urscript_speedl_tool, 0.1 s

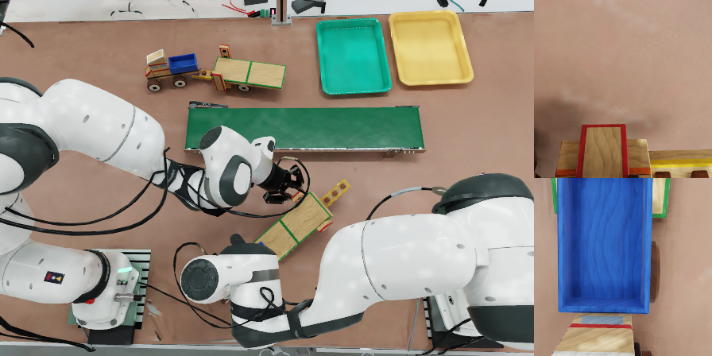R -133 912 16, 3 100 4, 63 1 -77, 32. L 54 911 247, 59 79 -16, 71 -40 58, 31. Camera 1024, -4 95 31, 100 4 0

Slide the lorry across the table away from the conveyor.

speedl(in_tool([-0.061, -0.001, -0.002, 0.03, -0.01, 0.02]), a=5) # right
rq_move(255) # right
speedl(in_tool([0.000, 0.000, 0.000, 0.00, 0.00, 0.00]), a=5) # left
rq_move(255) # left
